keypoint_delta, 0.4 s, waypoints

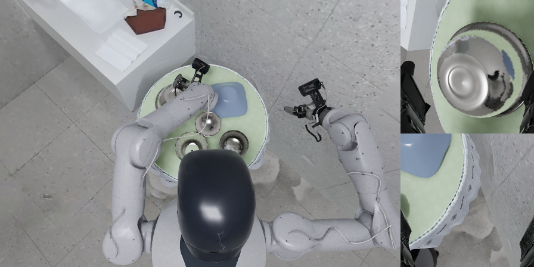R 368 908 441, -36 62 70, 89 0 45, 120. L -66 1010 565, -25 76 60, 84 48 -25, 105. Camera 1142, -1 95 32, 100 1 0

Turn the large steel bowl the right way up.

R500500500496500498504500502 L494503521507500505494494503
